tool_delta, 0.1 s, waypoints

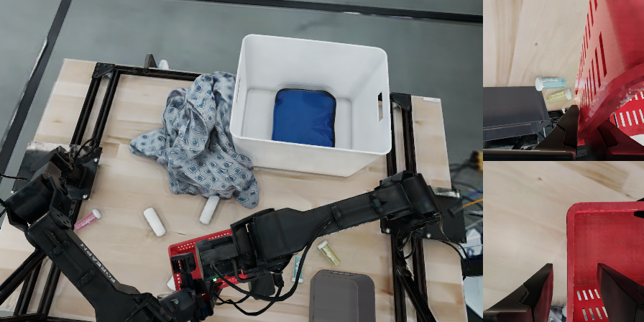R 14 706 56, -15 99 -4, -95 -15 -28, 30. L -38 734 -1, 63 69 35, -26 -24 94, 3. Camera 873, 1 93 36, 100 -2 0

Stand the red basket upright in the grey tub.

R499501508500500499501 L500500500500500500497
